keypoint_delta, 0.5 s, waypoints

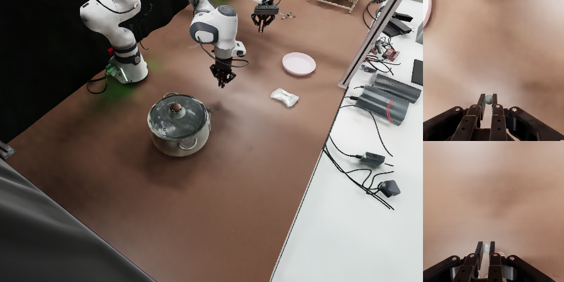R 54 777 834, -2 100 -1, 82 1 -57, 14. L 292 759 1269, 1 100 -1, -100 1 5, 15. Camera 855, 0 84 54, 100 0 0

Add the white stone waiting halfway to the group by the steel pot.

R450540427515501492491500509 L467554409513501497483501506
